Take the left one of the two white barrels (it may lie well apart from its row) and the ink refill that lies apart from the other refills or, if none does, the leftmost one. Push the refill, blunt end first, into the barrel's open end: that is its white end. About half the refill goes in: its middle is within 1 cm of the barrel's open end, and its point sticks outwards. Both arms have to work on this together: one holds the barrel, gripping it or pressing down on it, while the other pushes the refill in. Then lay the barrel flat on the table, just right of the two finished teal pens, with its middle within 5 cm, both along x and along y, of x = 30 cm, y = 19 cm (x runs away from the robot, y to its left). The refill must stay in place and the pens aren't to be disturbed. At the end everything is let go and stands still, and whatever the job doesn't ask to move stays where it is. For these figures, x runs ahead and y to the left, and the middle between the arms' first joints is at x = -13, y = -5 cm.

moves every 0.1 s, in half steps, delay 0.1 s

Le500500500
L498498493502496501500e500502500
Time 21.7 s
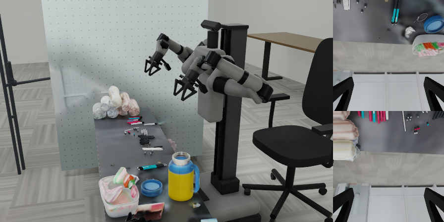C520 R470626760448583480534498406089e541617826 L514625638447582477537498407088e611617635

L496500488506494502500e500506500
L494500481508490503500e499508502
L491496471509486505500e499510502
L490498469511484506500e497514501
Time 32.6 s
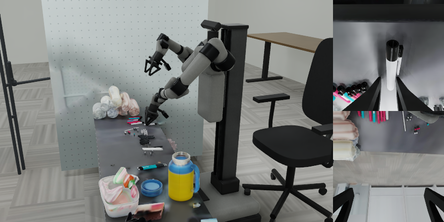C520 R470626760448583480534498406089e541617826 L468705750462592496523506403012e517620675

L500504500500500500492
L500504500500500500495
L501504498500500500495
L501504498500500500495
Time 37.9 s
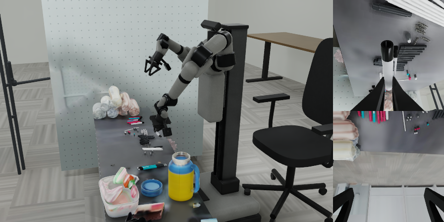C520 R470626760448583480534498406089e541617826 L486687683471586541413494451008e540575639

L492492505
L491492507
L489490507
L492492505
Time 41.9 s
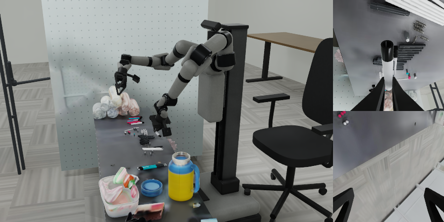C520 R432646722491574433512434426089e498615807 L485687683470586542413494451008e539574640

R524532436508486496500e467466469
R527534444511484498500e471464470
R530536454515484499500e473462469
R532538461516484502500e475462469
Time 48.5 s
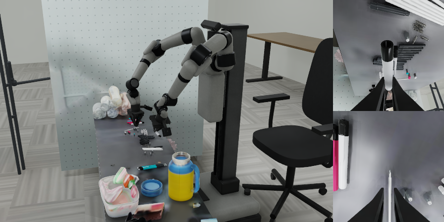C520 R454702738501600501557501418013e486591782 L485687683470586542413494451008e539574640

R498512499
R501510498
R501508498
R498506499
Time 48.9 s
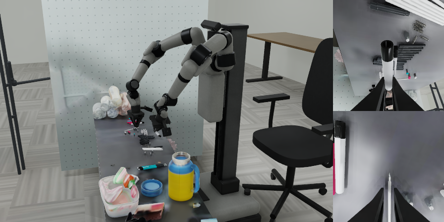C520 R454704738500600501557501418013e486592781 L485687683470586542413494451008e539574640

R498508499
R498508499
R498508499
R498508499
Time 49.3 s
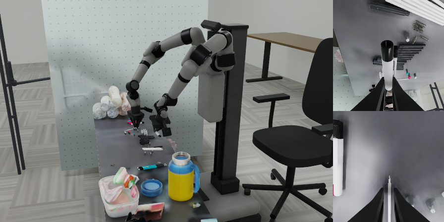C520 R454705738500600501557501418013e486592781 L485687683470586542413494451008e539574640

R498508499
R500508500
R500500500
hold
R502500501
R501498503
hold
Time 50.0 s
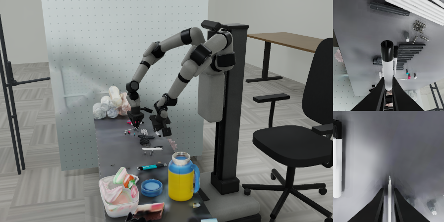C520 R454705738500600501557501418013e486593781 L485687683470586542413494451008e539574640

hold
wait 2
R499502502
R499506502
R499506502500500500495
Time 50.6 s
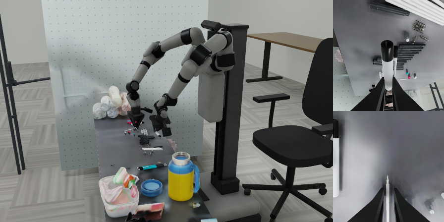C520 R454705737500600500557500418013e486593781 L485686683470586542413494451008e539574640

R499504502500500500495
R501504503501500498495
R501504503501500498495
R501504503
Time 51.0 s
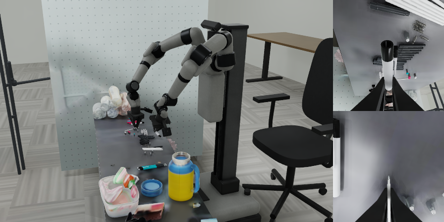C520 R453705738500600501557501418000e486593781 L485686683470586542413494451008e539574640

R502504501
R504504501
R504504501
R502504501
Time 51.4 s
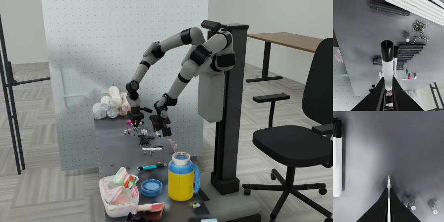C520 R453705738500600501557500418002e486593781 L485686683470586542413494451008e539574640

R502504501500500500505
R504504501
R504502501
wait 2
R502494501
R503486499
R504470495
R499456497
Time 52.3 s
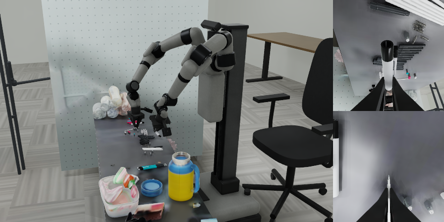C520 R455704737501600500557499418002e486592781 L485686683470586542413494451008e539574640

R492448497502492505500
R495448496504482506500
R503452492506470507500
R500452489505464508500
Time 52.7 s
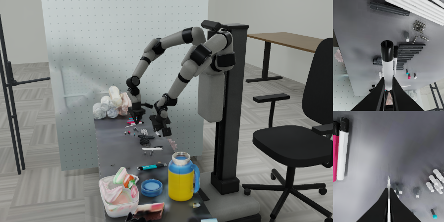C520 R455696736499600503566503425002e486586782 L485686683470586542413494451008e539574640

R504454482505464508500
R506456479505464508500
R512460473504462506500
R511462470506462507500
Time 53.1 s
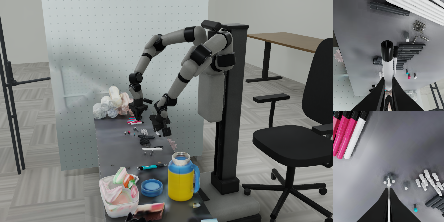C520 R457689733493600506583509445002e487581780 L485686683470586542413494451008e539574640

R514466469505462508500
R517468466505462508500
R519474466506464507500
R515476465506462507500
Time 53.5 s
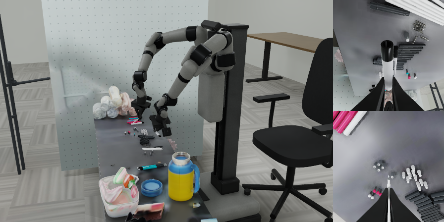C520 R460684727487599507594515469002e487578776 L485686683470586542413494451008e539574640

R518480464506462507500
R520482463506462507500
R520486463506462507500
R520488465505462508500
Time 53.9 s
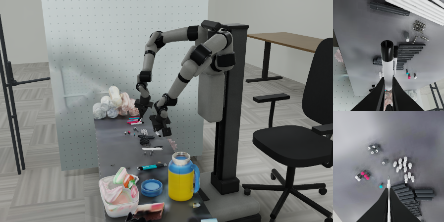C520 R464682720481598507598519495002e486576771 L485686683470586542413494451008e539574640

R520490465505462508500
R519490466504466506500
R512492474503478503500
R508492479503478503500
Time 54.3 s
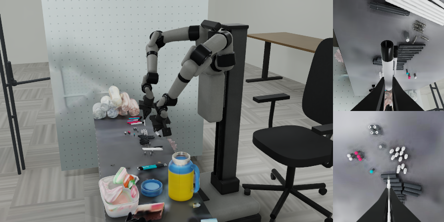C520 R468682713476597505595523519002e486575765 L485686683470586542413494451008e539574640

R506494483504476506500
R509494482502478505500
R507494486501486503500e511472470
R503494491503484503500e515466465
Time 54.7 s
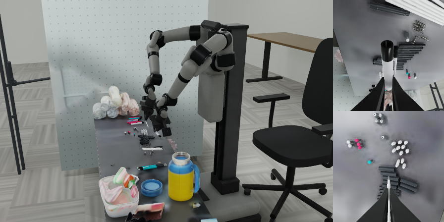C520 R470682711474596504591524533002e487573760 L485686683470586542413494451008e539574640

R498490489504480506500
R498490482502478507500
R499494491502484505500
R502496494503486503500e519470466
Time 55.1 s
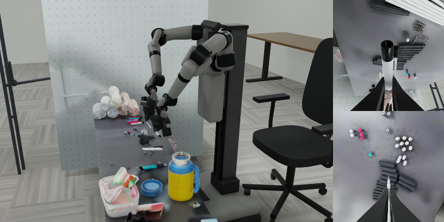C520 R470682709470595502587526543002e489569755 L485686683470586542413494451008e539574640

R503494491503482503500e523464460
R495488490500490504500
R492488493
R494494500
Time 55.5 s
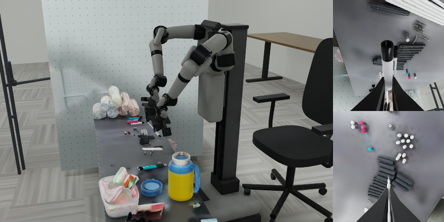C520 R472682708470595501583526550002e491566751 L485686683470586542413494451008e539574640

R494494500
R494494498
R494494498
R496496500
hold
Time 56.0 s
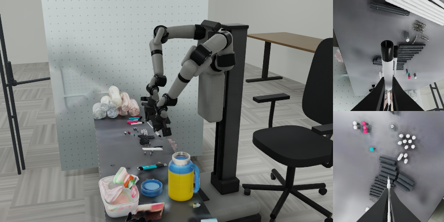C520 R471682708469595501582527550002e491566751 L485686683470586542413494451008e539574640

hold
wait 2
R503502497
R505504493
R504504495
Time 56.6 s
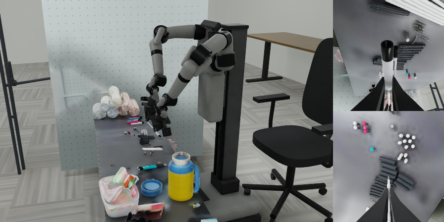C520 R471682708469595501583526549002e492566751 L485686683470586542413494451008e539574640

R505504491e507496481
R509504488e508496477
R505502491
hold
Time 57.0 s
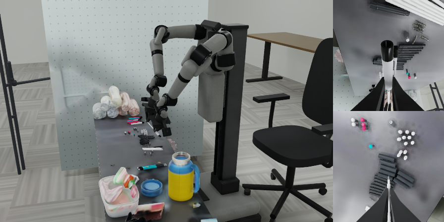C520 R472682706470595501583526549002e492565749 L485686683470586542413494451008e539574640

hold
hold
R501502498
R503504497
R504504495
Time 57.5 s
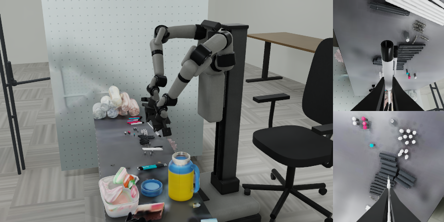C520 R472682706469595500583527549002e492565748 L485686683470586542413494451008e539574640

R507504494
R507504492
R509506493
R507504494
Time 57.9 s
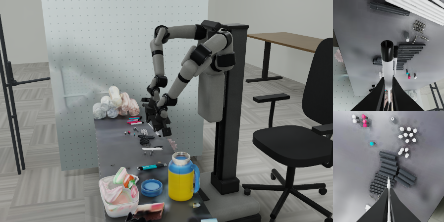C520 R473683705469595501583527550002e492566747 L485686683470586542413494451008e539574640

R504502495
R502500494
R504500495
R506502496
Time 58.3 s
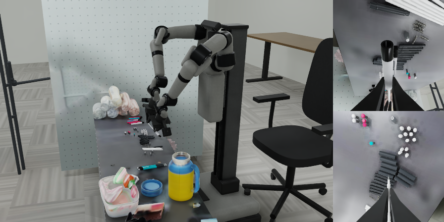C520 R473683705469595501583527550002e492566747 L485686683470586542413494451008e539574640

R506502496
R503502497
hold
hold
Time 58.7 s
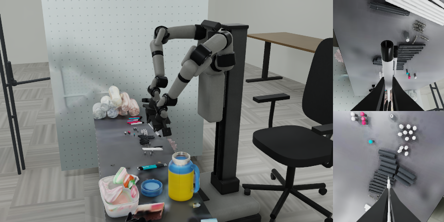C520 R473683704469595501583527550002e492566747 L485686683470586542413494451008e539574640

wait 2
R503500499
R504500495
R506502489
R507502488
R506502489
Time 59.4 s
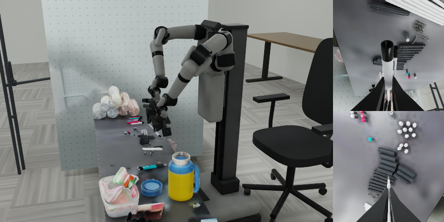C520 R474683702469595501583526550002e492567746 L485686683470586542413494451008e539574640

R505502491
R503502491
R505502491
R506502489
